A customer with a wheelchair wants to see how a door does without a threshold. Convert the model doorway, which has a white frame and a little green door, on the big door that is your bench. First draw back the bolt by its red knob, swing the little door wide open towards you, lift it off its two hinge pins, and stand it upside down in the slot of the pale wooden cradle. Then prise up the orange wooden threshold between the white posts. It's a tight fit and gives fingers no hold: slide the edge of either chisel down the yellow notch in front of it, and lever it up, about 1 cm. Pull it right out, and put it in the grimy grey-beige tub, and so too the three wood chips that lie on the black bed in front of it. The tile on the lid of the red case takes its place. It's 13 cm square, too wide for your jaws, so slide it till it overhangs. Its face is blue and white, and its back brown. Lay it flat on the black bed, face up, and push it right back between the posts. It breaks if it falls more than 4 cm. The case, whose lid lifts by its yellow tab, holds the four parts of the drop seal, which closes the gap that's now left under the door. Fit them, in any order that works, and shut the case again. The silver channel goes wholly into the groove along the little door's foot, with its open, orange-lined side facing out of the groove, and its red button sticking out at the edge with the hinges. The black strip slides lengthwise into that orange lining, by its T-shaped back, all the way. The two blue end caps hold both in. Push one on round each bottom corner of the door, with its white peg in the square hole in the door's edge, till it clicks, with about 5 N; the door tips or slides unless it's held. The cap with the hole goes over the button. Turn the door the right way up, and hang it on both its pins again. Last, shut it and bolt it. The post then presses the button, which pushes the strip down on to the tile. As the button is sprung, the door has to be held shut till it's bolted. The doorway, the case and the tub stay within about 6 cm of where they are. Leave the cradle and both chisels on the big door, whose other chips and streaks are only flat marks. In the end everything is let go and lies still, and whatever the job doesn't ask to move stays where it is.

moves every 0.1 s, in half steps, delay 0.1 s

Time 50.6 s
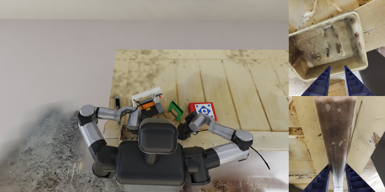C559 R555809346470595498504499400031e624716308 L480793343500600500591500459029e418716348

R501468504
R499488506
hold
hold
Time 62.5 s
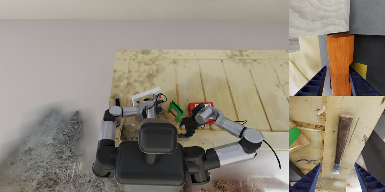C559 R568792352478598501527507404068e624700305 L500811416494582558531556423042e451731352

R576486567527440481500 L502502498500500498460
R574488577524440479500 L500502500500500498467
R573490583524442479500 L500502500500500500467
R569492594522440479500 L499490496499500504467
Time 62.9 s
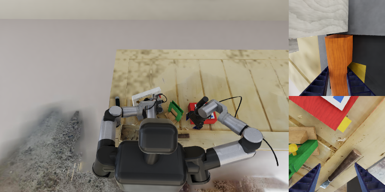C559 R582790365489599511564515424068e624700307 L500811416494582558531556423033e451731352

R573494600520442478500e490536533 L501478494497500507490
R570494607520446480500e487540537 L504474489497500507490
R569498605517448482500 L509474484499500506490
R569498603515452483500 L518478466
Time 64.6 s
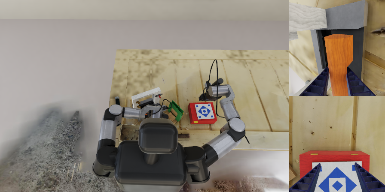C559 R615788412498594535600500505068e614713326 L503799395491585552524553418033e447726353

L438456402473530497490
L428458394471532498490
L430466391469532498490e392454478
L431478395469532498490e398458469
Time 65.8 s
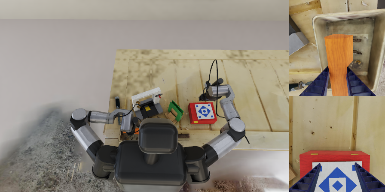C559 R615788411498594535600500505069e614713326 L474800353508599512484514402032e408718341

L497566493e502550491
L497544496e502538491
L499530494
L500514498500500500517
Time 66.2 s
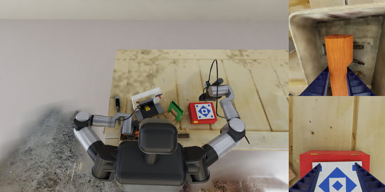C559 R615788411498594535600500505069e614713326 L474810353508599512484513402032e408725340

L499506496500500500517
L500502498500500500515
hold
hold
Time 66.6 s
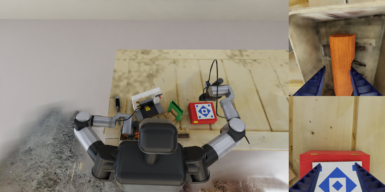C559 R615788411498594535600500505069e614713326 L474811353508599512484513402048e408726340

hold
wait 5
R498524502 L499482496
R496550503 L498464492
R500556498 L500432498
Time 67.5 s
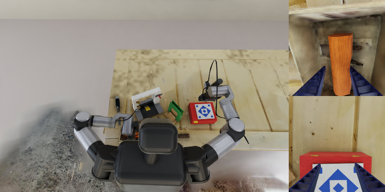C559 R614792412498593536600501505069e613715326 L474808351508599511484512402048e408724340

R502546498 L500410502
R503530493 L502414510
R504520487 L502428510504500497500
R504508477502498498500 L502460522504486487491
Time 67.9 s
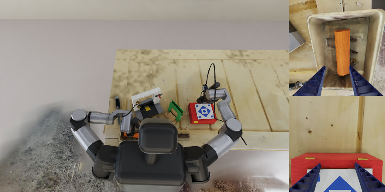C559 R614799411497594535600501506069e614718325 L474792351508599511485512402048e405717339

R502502469502494498500 L503486536504474477491e459502465
R501502461500490500500 L500502551503456465495e439512441
R501504461498490500500 L500506563505444454500
R503504461498490498500 L497508570505440450500
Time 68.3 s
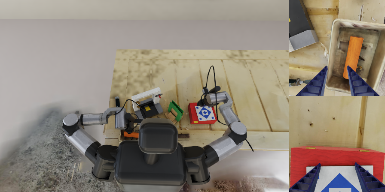C559 R614799405496593536599500511069e618716319 L475791361529594520517516403040e397716331

R501502461498490498500 L497508568503440451500
R501502463498490498500 L494508562504446456500
R501502465500490500500 L494508554504452460500
R502502479 L496508540502466471500
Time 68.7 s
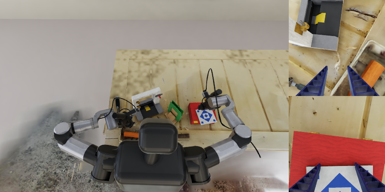C559 R613799399493593536598500519069e621714315 L476792375547579538557506418040e389718319

R504504489 L495506527500476482500
R503502495 L499502515500488490500
R503502495 L501500504
R504502497
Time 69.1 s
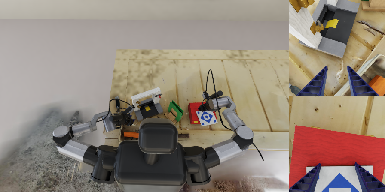C559 R613799398493593536598500520069e622713313 L475793378550575543565500424040e387720316

R504502497
R504502497
R504502497
R504502497
R504502497
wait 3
R499478504
R498456511
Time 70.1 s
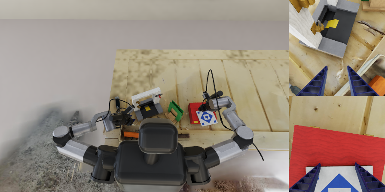C559 R613799397493594534598500519069e622712312 L475792378550575543565500424040e387720316

R502448510507496495465
R506454499512490489465
R512468469524476479477
R519476449535466471495
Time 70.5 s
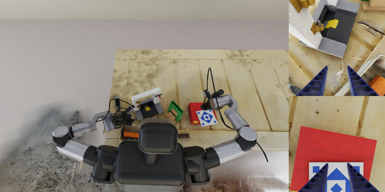C559 R616789397498590544596489527035e623704306 L475792378550575543565500424040e387720316

R516486426536458466500
R516492438531464470500
R499500445519474482500
R501500463513482485500
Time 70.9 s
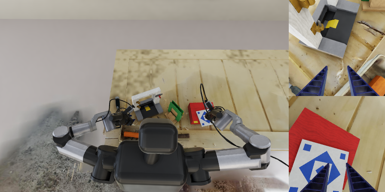C559 R621787385504577564582461542035e625689292 L475792378550575543565500424040e387720316

R504500471511484486500
R495502473511484492500
R502502471512486489500
R505498473513484485500
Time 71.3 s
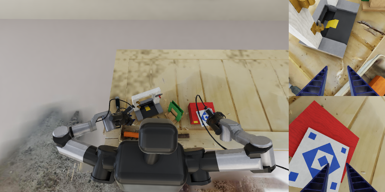C559 R622787380503570571573450546035e624684288 L475792378550575543565500424040e387720316

R497496476512484489500
R504500471516484487500
R502500471519480484500
R506506456526474477500
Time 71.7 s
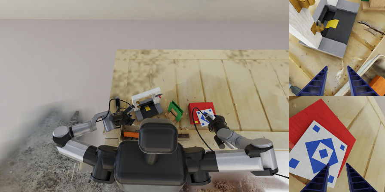C559 R623786374501561580560436548035e624685286 L475792378550575543565500424040e387720316

R501504465521480484500
R505518452522476479500
R507514454536464466500
R509538443536462464500
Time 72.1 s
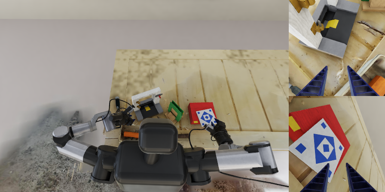C559 R623787366491541591536416541035e626694287 L475792378550575543565500424040e387720316

R506542458539462462500
R502544477536466466500
R500544490531470470500
R500532500524478477500e490588490
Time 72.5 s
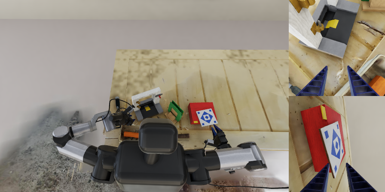C559 R622795361475520595505403522035e627715290 L475792378550575543565500424040e387720316

R499526504517484484500e489566486
R507510505509494492500
R503502504
hold
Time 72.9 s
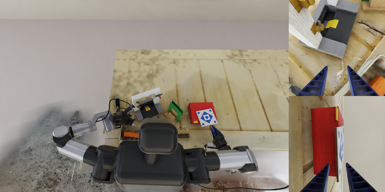C559 R622799361470515594497401515035e626725290 L475792378550575543565500424040e387720316

hold
R501498504
R501498504
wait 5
R492500522
R484502542500496500500
R483500548
R484504542
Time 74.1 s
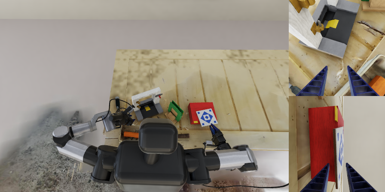C559 R620799367468516593497401516035e626726291 L475792378550575543565500424040e387720316

R490506524502500500478
R495504507502500500478
R500492500500500498485
R500480500500500500495
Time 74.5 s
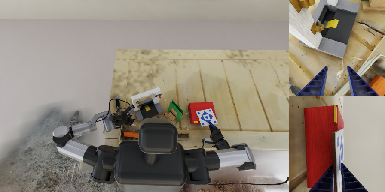C559 R619799370468516593496401515013e625726293 L475792378550575543565500424040e387720316

R501474504
R499476504
R499484504500500500489
R498494502500500500489
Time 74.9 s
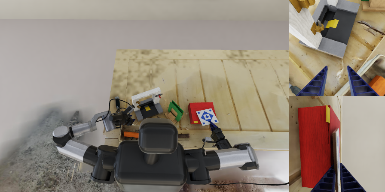C559 R619795370468516594497401515006e626722292 L475792378550575543565500424040e387720316

R498498502502500500494
R498500500502500500495
R498500500500500500495
R500474500
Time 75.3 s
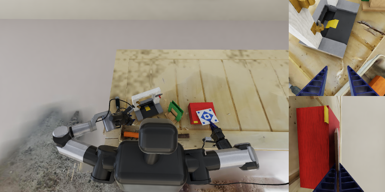C559 R619795371468515594497401515006e627721292 L475792378550575543565500424040e387720316

R500452500
R500446502
R496454503
R496472503
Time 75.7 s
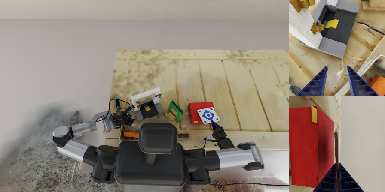C559 R619787370468516593497401516006e628714291 L475792378550575543565500424040e387720316

R497488505
R498496502
R498496502
R498496502
R498496502
R498496502
R498496502
R500496502
hold
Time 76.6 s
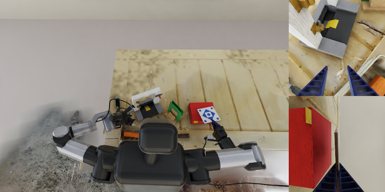C559 R619785370468516593497401516006e628711291 L475792378550575543565500424040e387720316

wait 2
R479480508
R456460517504500501495
R433444523507498503495
R421444524505498503495
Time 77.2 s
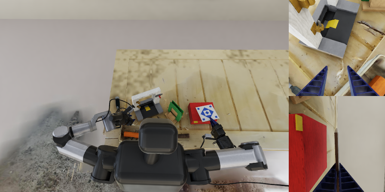C559 R611779373468514594496401513006e628707291 L475792378550575543565500424040e387720316

R413446523505496503495
R409450522507496503495
R404458519506496501495
R401462515506494501495
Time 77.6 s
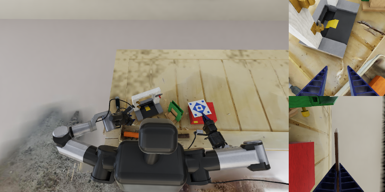C559 R596770377466510594496401509006e628702291 L475792378550575543565500424040e387720316

R398468510506492499495
R395474506506492499495
R394478500506490499495
R393482496504488497495
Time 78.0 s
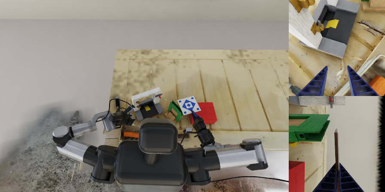C559 R573763379461506592493400504006e627706294 L475792378550575543565500424040e387720316

R395490492501488496495
R391494487502488498495
R393504482498488498495e494558511
R395512482495486497495e492562512
